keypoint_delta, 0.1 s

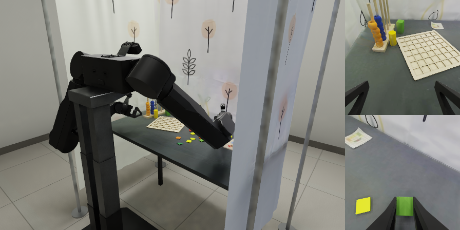R 299 540 1303, 11 58 81, 99 -4 -11, 24. L -232 476 1358, 57 45 68, 77 0 -64, 99. Camera 589, 0 34 94, 100 0 0

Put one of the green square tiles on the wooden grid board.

R463500511484496500472496510 L500500500497500503504500497
